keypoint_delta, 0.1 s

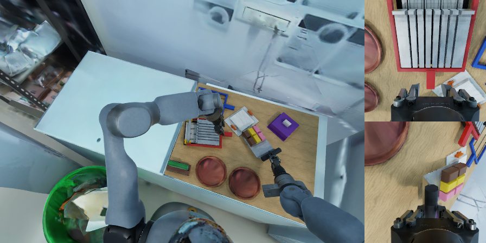R 427 951 258, 11 65 76, -33 -69 64, 24. L 212 955 386, 42 91 -4, 10 0 99, 45. Camera 1068, 0 91 42, 100 0 0

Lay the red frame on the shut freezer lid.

R506516489505485511523518482 L516525499501500505501500496
